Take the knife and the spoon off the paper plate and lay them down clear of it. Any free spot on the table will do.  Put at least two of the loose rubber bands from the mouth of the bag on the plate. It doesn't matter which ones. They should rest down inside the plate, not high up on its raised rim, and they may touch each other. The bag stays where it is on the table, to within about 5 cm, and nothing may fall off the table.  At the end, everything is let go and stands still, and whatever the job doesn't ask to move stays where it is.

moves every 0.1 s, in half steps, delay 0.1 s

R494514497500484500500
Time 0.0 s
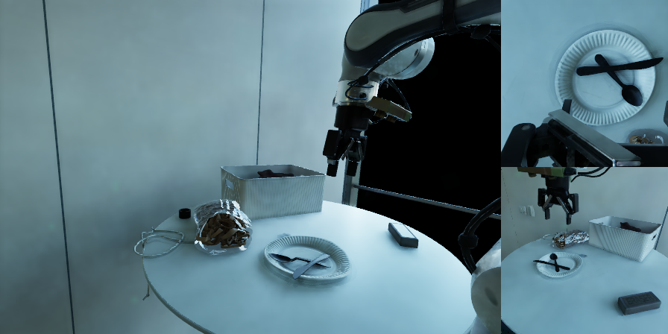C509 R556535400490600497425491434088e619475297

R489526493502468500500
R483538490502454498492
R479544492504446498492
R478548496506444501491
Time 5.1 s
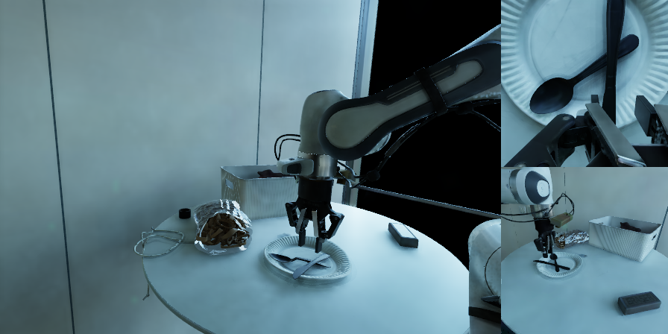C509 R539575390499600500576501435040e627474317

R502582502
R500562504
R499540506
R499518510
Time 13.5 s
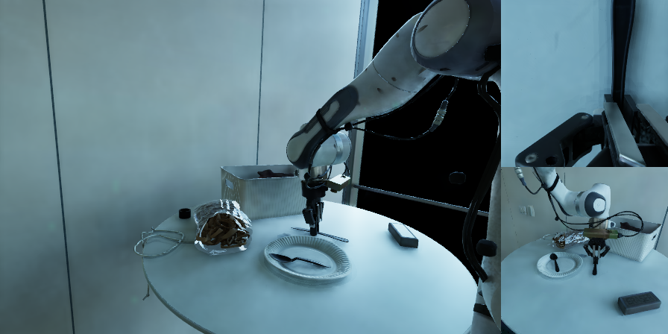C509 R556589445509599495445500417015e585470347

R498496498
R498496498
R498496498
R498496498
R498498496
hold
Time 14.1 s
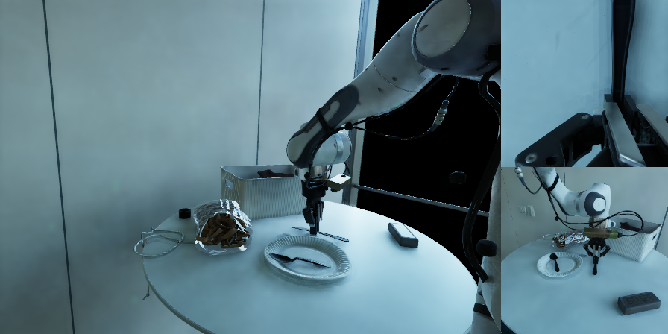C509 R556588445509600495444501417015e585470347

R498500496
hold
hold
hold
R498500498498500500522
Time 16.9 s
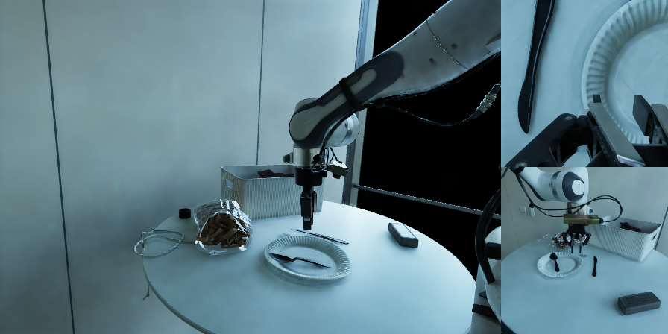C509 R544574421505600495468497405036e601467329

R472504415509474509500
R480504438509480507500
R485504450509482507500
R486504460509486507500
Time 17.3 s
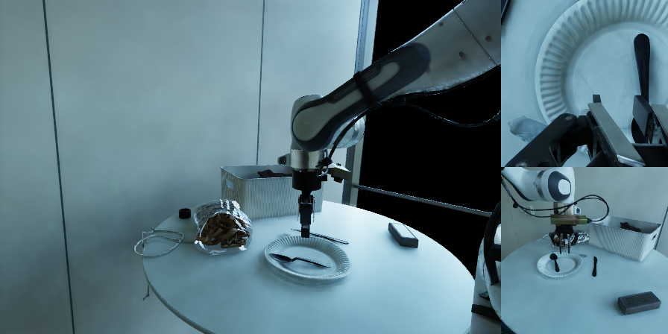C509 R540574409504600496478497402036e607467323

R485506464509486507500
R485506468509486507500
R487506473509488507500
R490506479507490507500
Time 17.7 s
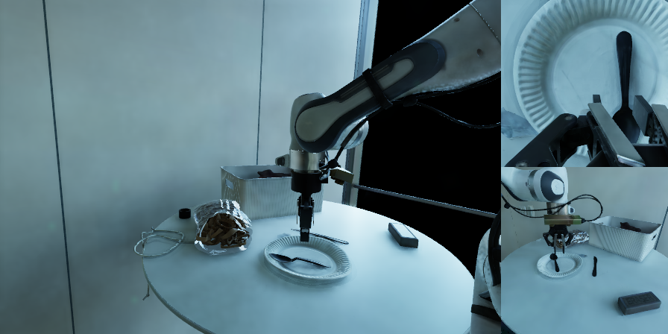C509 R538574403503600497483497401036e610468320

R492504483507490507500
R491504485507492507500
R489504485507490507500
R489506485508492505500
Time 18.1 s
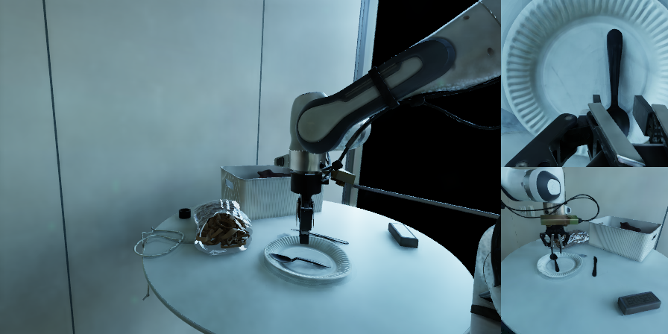C509 R537574400502600497486497401036e612468319

R491506489508492505500
R492506495508494505500
R494506499508496505500
R496506502508496505500
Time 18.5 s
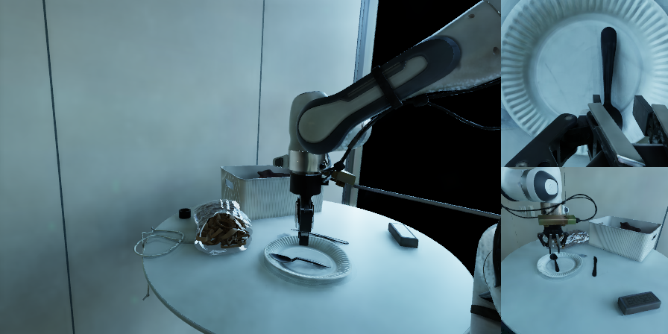C509 R536574398502600497488498401036e613469318

R496506502508496505500
R496506502508496505500
R498504500506496505500
R500502500
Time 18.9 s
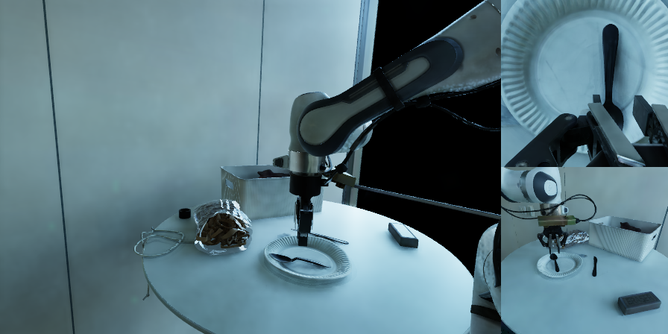C509 R536575399501600499488499401036e613469318

hold
hold
hold
hold
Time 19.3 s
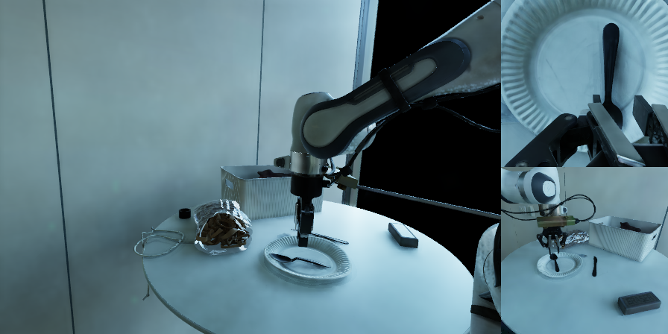C509 R536575398499600501489501401036e615469317

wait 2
R502526502
R502552504
R502574502
R504588504
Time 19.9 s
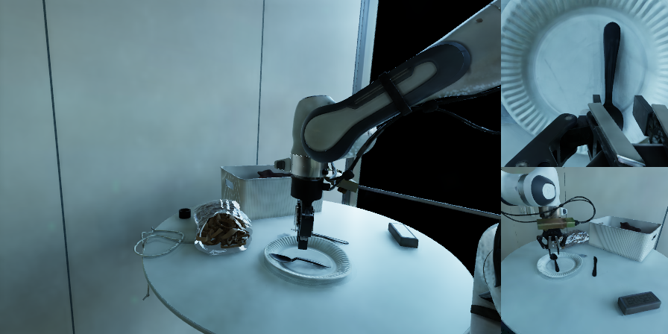C509 R535578398498600501490501401036e614469317

R501566506
R501542506
R501520508
R499508508
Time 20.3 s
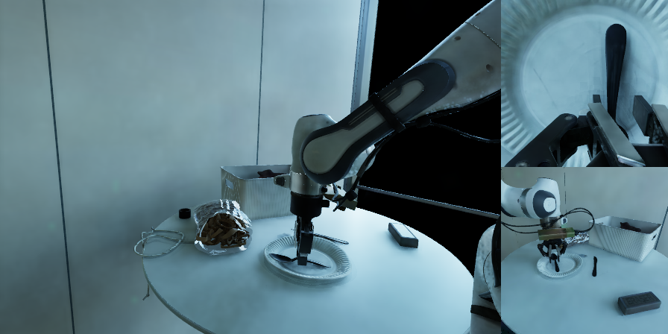C509 R536586398499600501490500401036e611468320

R501504508
R501504508
R501504508498502498464
R499504506500502498464
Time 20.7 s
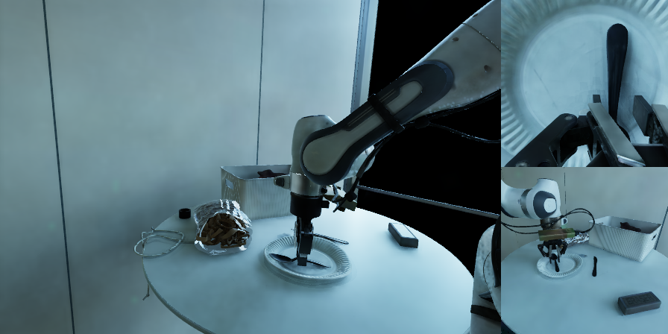C509 R536587398499600500490500401035e610468321

R499502506500500498468
R497500506500500498477
R497498506500500500486
R498498504500500500491
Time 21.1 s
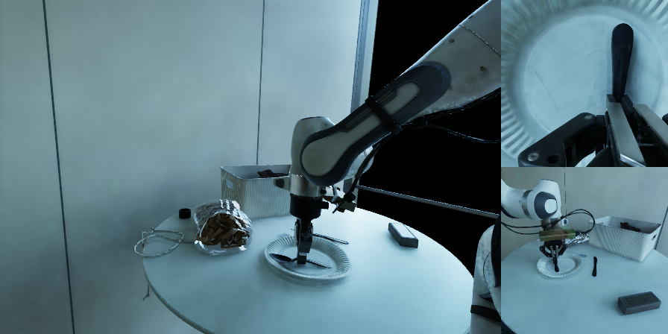C509 R536588398499600500490500401009e610468321

R500498500500500500491
R500498498500500500491
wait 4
R500482498
R500466498
R502434496
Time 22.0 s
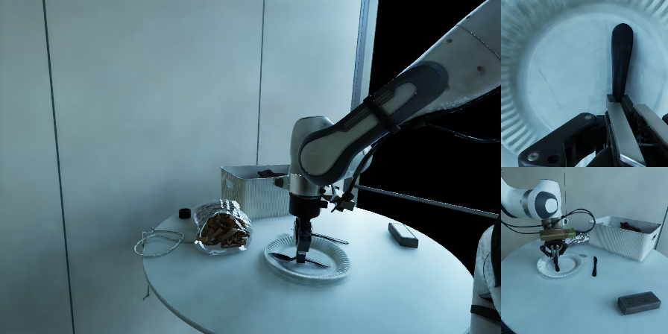C509 R535587399499600501489501401009e609468321

R505406492
R505418488
R505444486
R507472485
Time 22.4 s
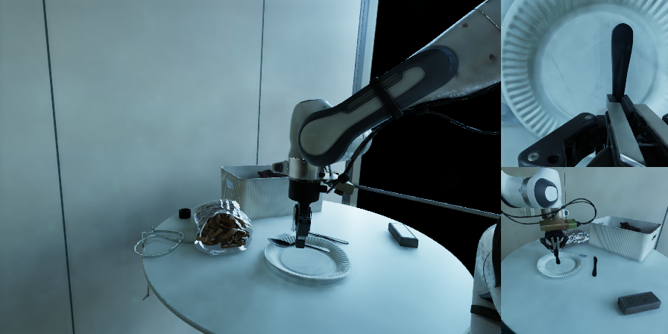C509 R535577401499600502490502401009e612468319

R507490485
R507496485
R506496484
R503496488
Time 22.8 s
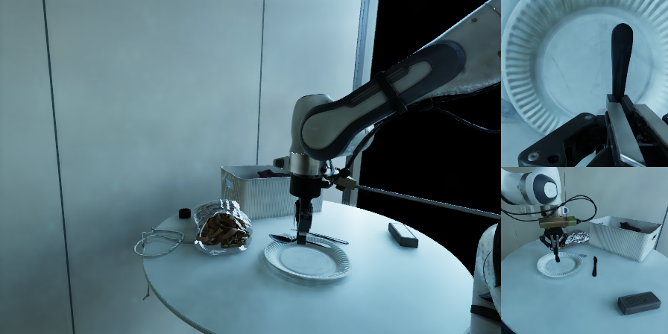C509 R535575400499600501490501401009e614469318

R503494490
R501496494
R500496496
hold
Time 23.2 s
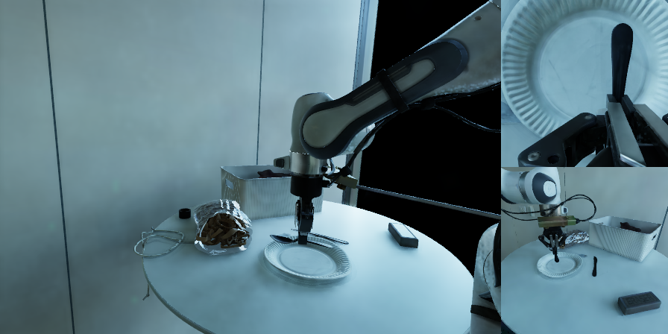C509 R536575399500600501490501400009e614469317

hold
hold
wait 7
R514504525500508500492
R529504553500514500492
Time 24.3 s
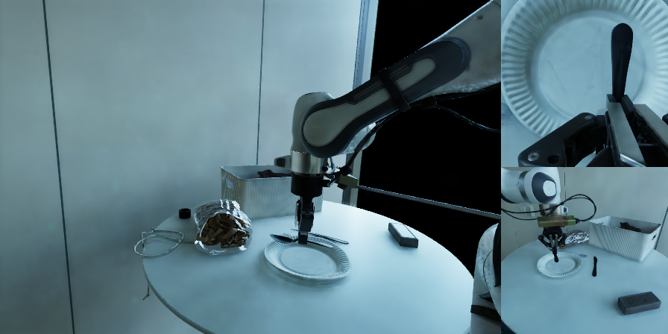C509 R536574399500600500489500401009e615469317

R529504555500514500492
R531504571500516498492
R532504585500516498492
R535504598500518496492
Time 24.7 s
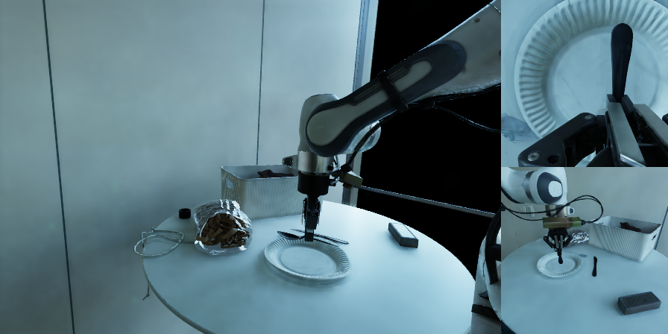C509 R541575404499600500481499402009e613469317

R540506608500520496492
R542506610500520496492
R542508612500520496492
R542508612500518496492
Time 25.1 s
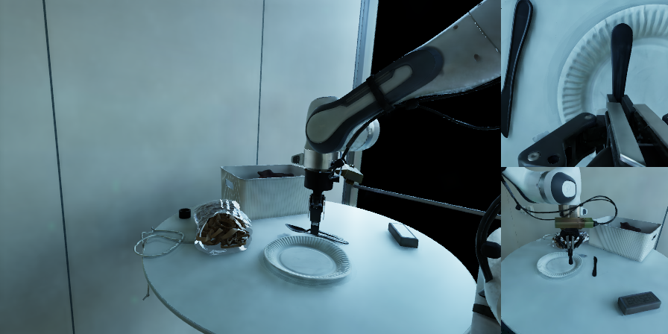C509 R548575416500600499470499405009e609468322

R542508612500518496492
R540508612500518496492
R542508612500518496492
R542510612500518496492
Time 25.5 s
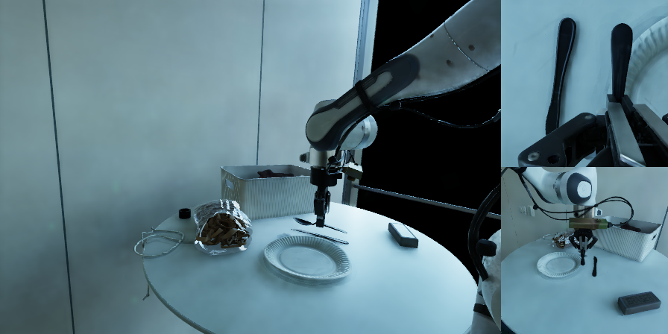C509 R556575429501600498459499409009e603467328

R543510613500518496492
R543518613500518496492
R542524606501516494492
R537528598501514494492
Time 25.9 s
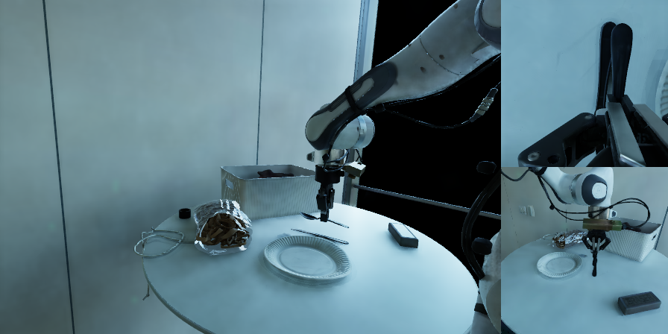C509 R562576441500600498448498414009e597467336

R526524581503508494492
R516532564
R509536549
R506538539
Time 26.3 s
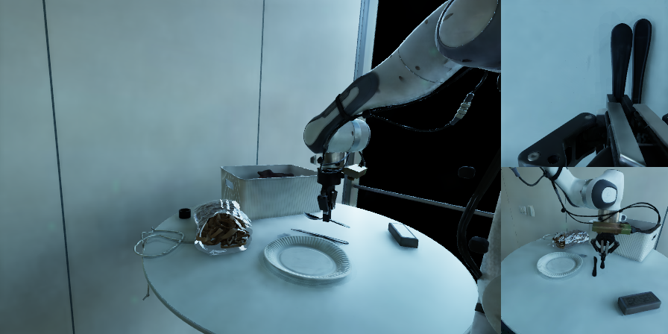C509 R566579449502600497443498418009e592469343

R507534535
R505530533
R505526531
R505526529
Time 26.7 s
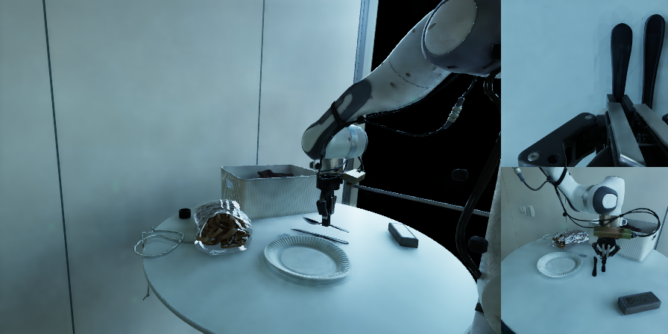C509 R567584450502600496443498418009e589470346

R505526529
R505526529
R505520527
R506514525
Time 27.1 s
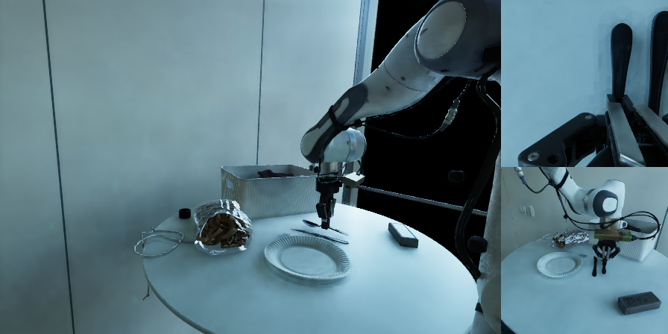C509 R567586451502600496443498418009e588470348

R506510523
R506506523504496500492
R504506518
R501504514
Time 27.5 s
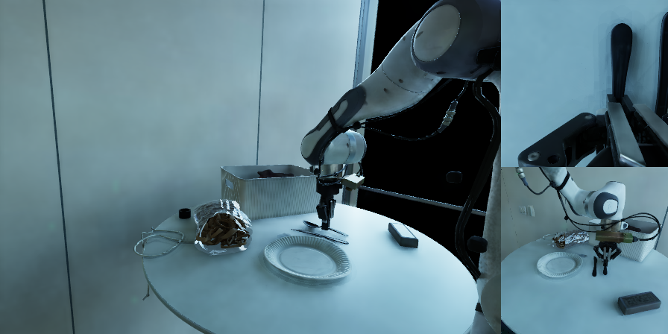C509 R567588453502600497444499417009e587471349

R497502510
R495500506
R496498502
hold
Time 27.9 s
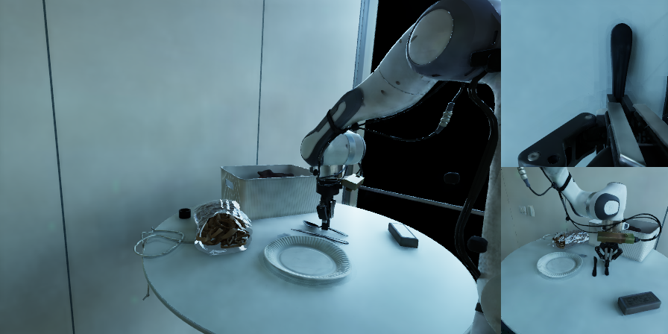C509 R568588454503600498444500417009e586471350

hold
hold
hold
hold
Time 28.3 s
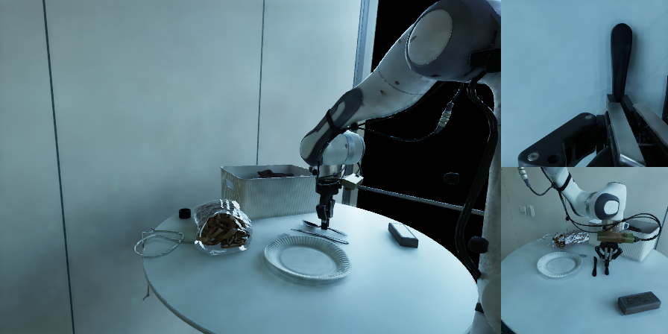C509 R567588455503600498444500417009e586471350

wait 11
R500500496500500500522
R500500496500500500522
R500500496500500500521
R500500496500500500512
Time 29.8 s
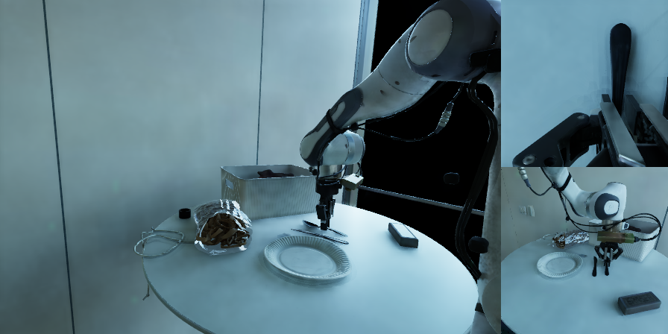C509 R567588455503600498444500417024e586471350

hold
hold
hold
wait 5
R498464500502506500500
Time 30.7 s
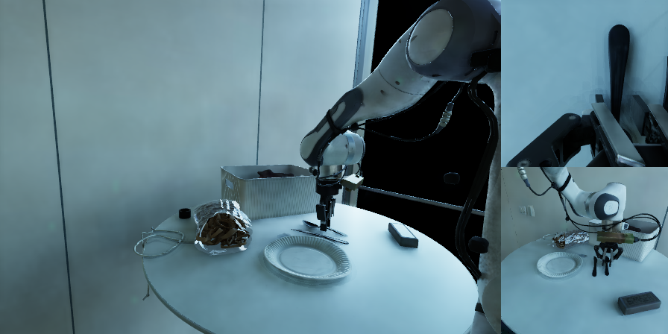C509 R567588454502600498444500417031e587471349

R498430500502512500500
R473398491502518500500
R449378483502522498500
R428404477502522498500
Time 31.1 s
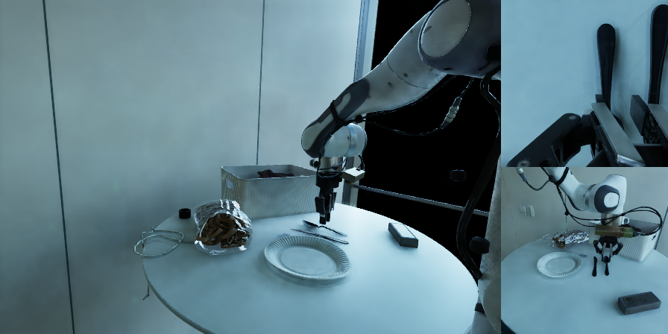C509 R565580453501600498440499420031e589470346

R416436474502520496500
R414466474500518496500
R441488484501512494500
R441494486501512494505
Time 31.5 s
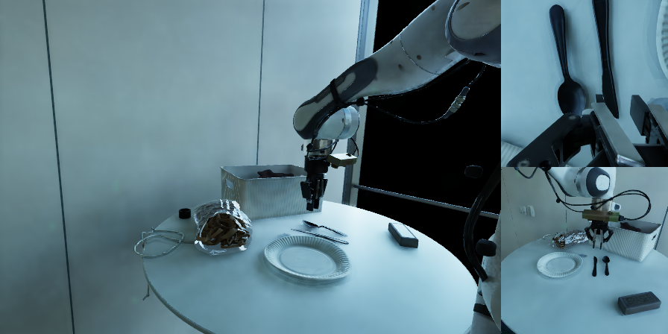C509 R552569447499600499433499426031e592468340

R439492486501514494505
R425490481501516494500
R441490486501514494500
R437488486500514496500
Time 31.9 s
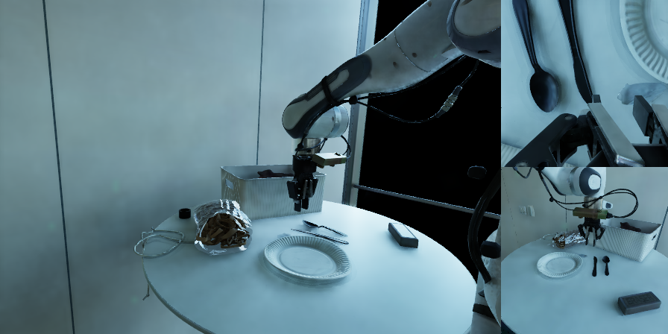C509 R542568443500600499428499431037e591468340

R433488486500514496500
R421488482500516496500
R437490488500512496500
R431492487500514496500
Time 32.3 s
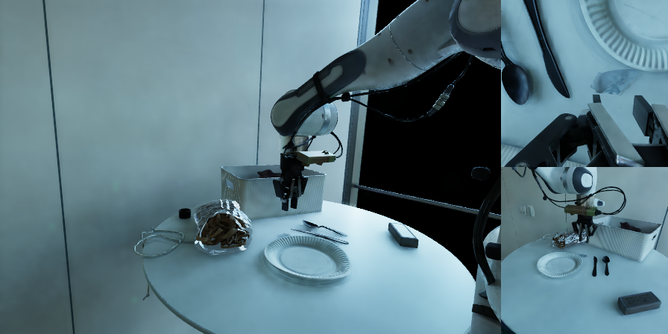C509 R532567439500600499424499435037e589468339

R427494487500516496500
R417494484500518496500
R431498489500512496500
R427498491498514496505
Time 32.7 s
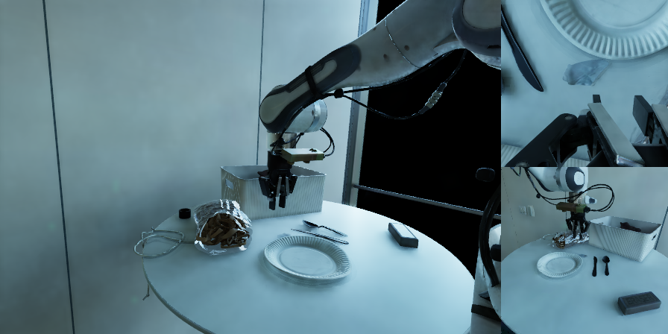C509 R521565434499600500420500440037e588468339

R423500491498516496505
R411500487498518498500
R424502493498514498500
R421504490498514498500
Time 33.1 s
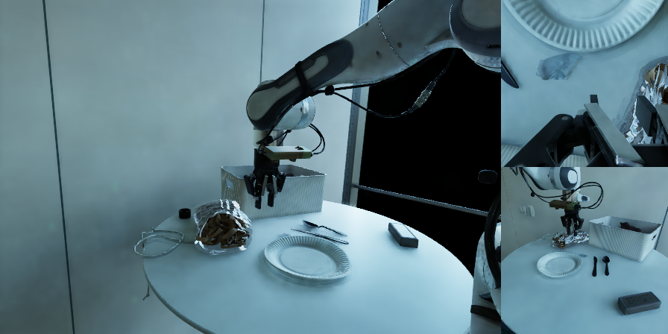C509 R511563430499600501416500446042e585468339

R417502490498514498500
R409502485498516498500
R423504491496514498500
R428506493496512498500
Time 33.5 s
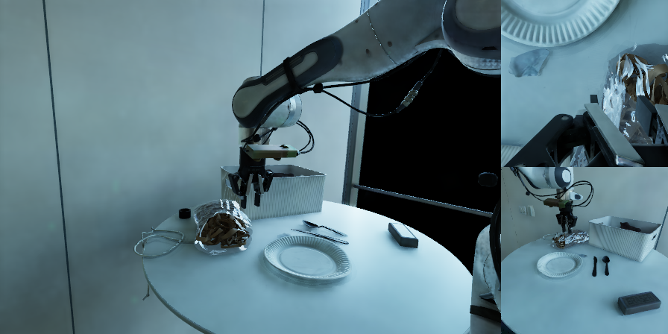C509 R501562426499600502413500451042e582469340

R438506498496512498500
R442506498496510498500
R446506499496510498500
R452508499496508498500
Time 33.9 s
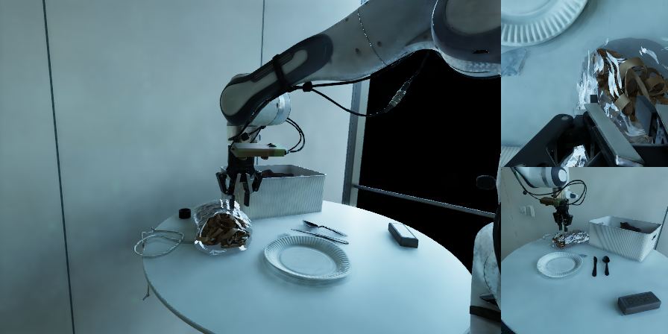C509 R494561424499600502411500455042e578470340

R458510502496508498500
R462510502496506498500
R464510503496506498500
R464510503496506498500
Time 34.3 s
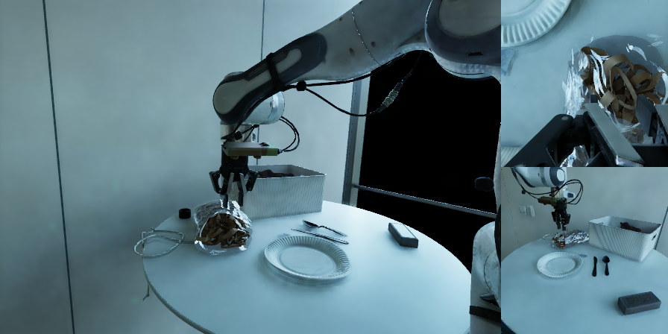C509 R490561423499600502410500457042e576470341

R464510503496506498500
R470510503496504498500
R475512506
R479512506
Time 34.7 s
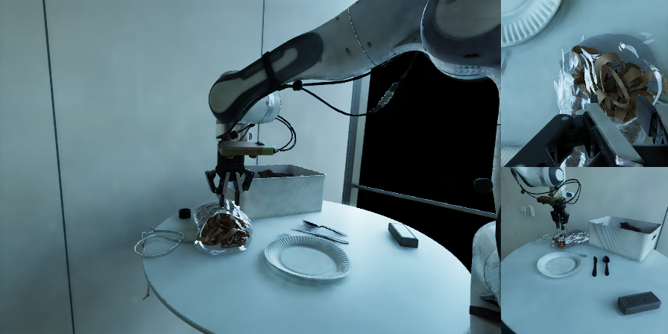C509 R487560422499600502409500459042e575471341

R481512506
R481512506
R483512508
R489510507
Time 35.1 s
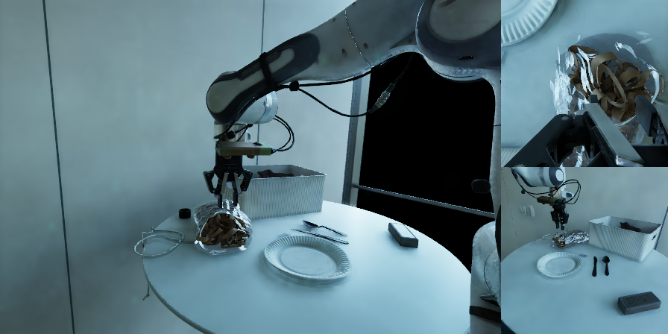C509 R486561422499600501409500459042e574471342

R495506506
hold
R504496502
R504494500
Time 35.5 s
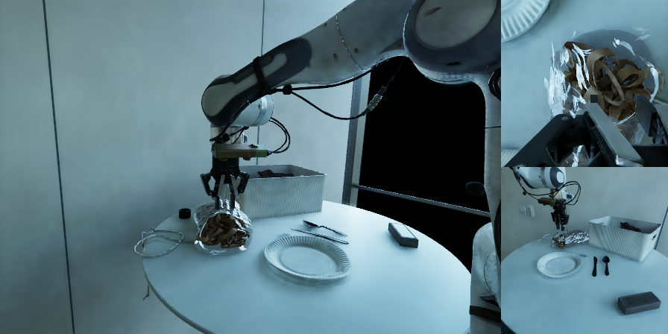C509 R484562423500600500409500460042e571472344

R504496498
R502498496
R502498496
R502498496
R504498496
R504498496
R504498496
R504498496
R504500496
R504500496
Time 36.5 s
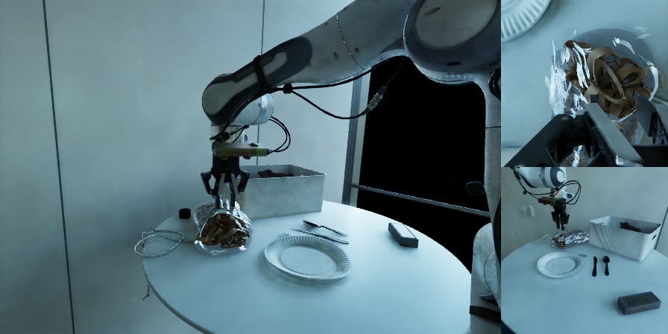C509 R484562423500600500408500460042e572472344

R504502496
R502504498
R502502498
hold
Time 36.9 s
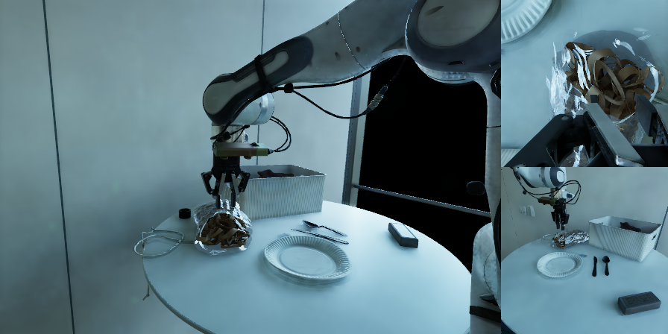C509 R485562423500600500408500460042e572472343

hold
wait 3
R498526502
R498552504502498500500
R495574506
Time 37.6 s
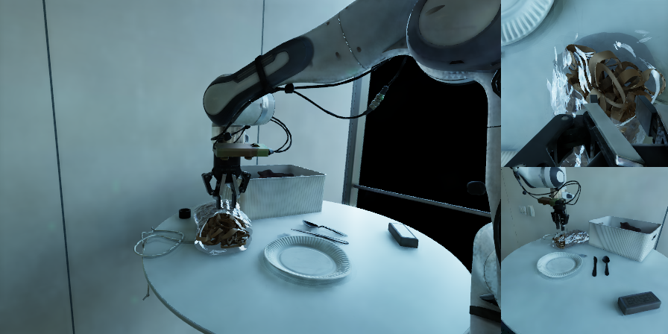C509 R485563422500600500408500460042e572472343

R493586507
R491566509
R491542511
R489520513
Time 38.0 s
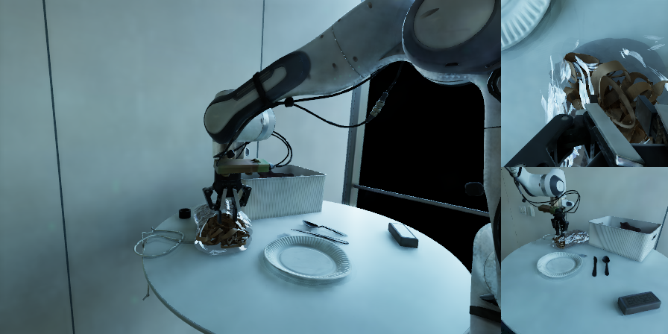C509 R486573421501600499409501460042e571472344

R489508515
R489506515
R489506515
R491506511
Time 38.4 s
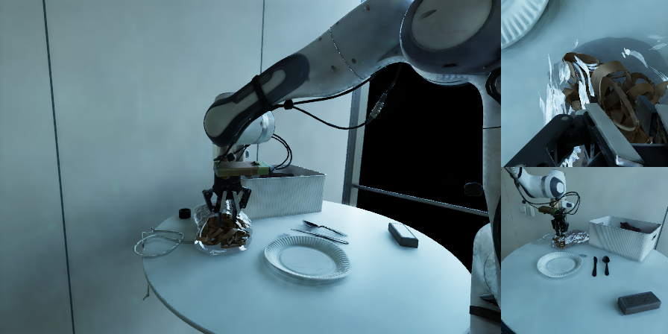C509 R486573422501600500409500460042e571473344

R491506509500498500460
R493506507500498500460
R493502505500500500463
R494498503500500500472
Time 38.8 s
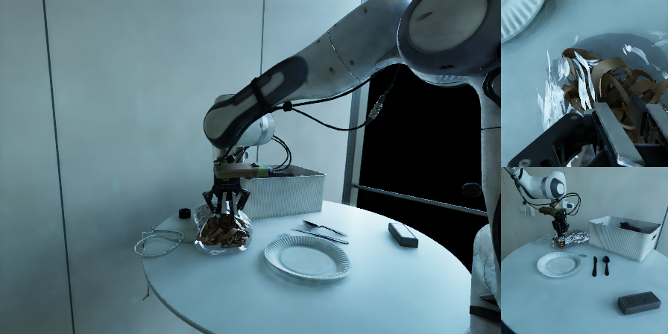C509 R485575422500600501409500459024e570473345

R496496502500500500481
R498496502500500500490
R500498500500500500490
R502500498498500500490
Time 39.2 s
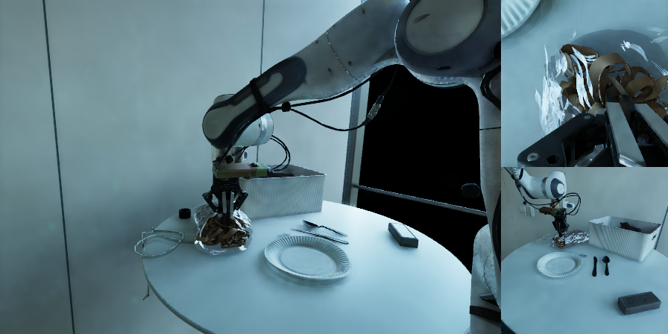C509 R484574423500600501409500459011e570473345

hold
hold
hold
hold
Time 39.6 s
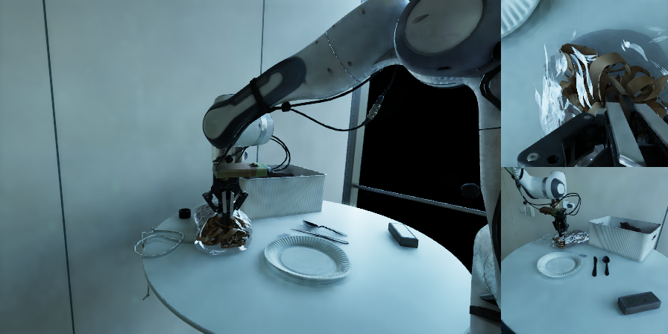C509 R484574423500600501409500459011e570473345

R502482498
R502466498
R502436498
R504412496
R507426495
R509448491
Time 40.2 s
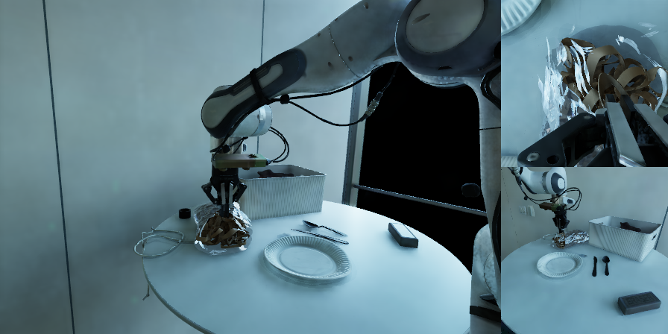C509 R483567424500600500409500459011e570473345

R511474491
R513490491
R513496491
R511496491
